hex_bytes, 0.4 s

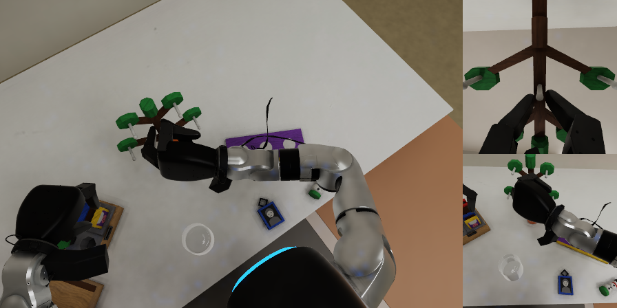R -156 593 266, -47 9 88, -88 -1 -47, 15, tips -4 86 144, 2 119 142, -47 55 75. L -294 643 90, 0 100 -1, 28 1 96, 27, tips 12 83 134, 13 128 132, 55 59 66. Camera 765, -1 95 32, 100 1 0

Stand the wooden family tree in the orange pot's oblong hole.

8817FC813800800800EFA800800800800800800800800800800800800800800800A34800800800800800800800800800
